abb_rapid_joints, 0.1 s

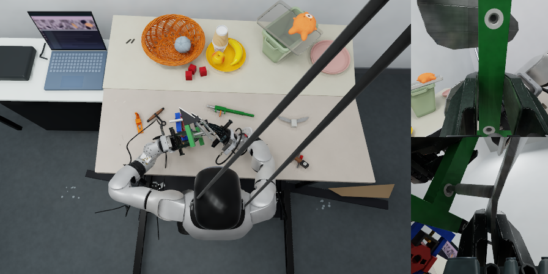R joints -67 -20 74 62 -44 -85 -84, 289 29 175, 19 77 61, 51 -61 60, 4. L joints -39 79 -60 -13 -73 -53 -41, 237 71 217, 20 -91 36, -92 -30 -25, 20. Camera -37 39 1046, 31 0 -95, 1 -100 1
T_ROB_R: MoveAbsJ [-66.7,-20.1,74.1,62.4,-43.6,-85.3,-83.5], vmax, fine, tool0;
T_ROB_R: g_MoveTo 4.2;
T_ROB_L: MoveAbsJ [-39.0,79.1,-60.3,-12.6,-73.0,-53.5,-40.5], vmax, fine, tool0;
T_ROB_L: g_MoveTo 20.0;

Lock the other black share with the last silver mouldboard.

T_ROB_R: MoveAbsJ [-66.3,-18.6,70.4,64.2,-47.5,-86.7,-83.5], vmax, fine, tool0;
T_ROB_R: g_MoveTo 0.0;
T_ROB_L: g_MoveTo 0.0;
